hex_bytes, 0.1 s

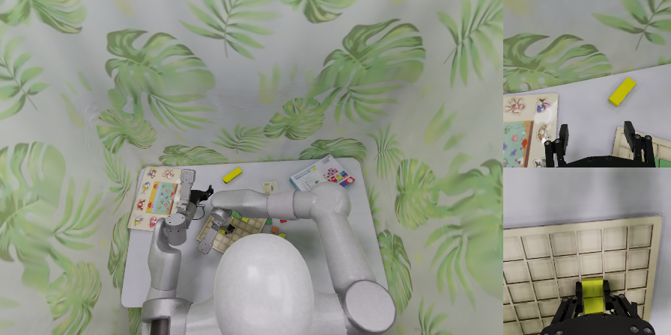R -126 1195 327, -10 99 -3, -88 -7 47, 24. L -206 1042 446, 12 59 80, 99 -3 -12, 71. Camera 1216, -1 89 45, 100 1 0

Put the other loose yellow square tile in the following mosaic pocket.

8008008008117F8801797800800800800800800000
